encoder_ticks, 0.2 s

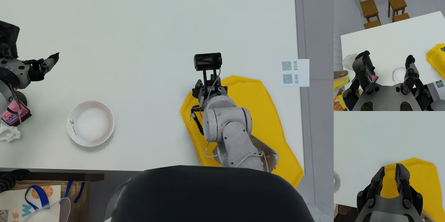R joints -79 -87 66 -111 -93 18 74, 447 -88 124, 64 11 -76, 13 -99 -4, 29. L joints 82 -51 -108 -128 38 0 -75, 451 328 339, 78 -21 -59, -26 -97 0, 89. Camera 185 20 1040, 19 0 -98, 3 -100 0
1148,1053,2795,781,992,2254,2886,29,2982,1465,817,589,2478,2043,1200,89

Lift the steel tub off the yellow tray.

1010,1104,2825,671,1039,2252,2770,64,3012,1500,872,549,2482,2103,1230,49
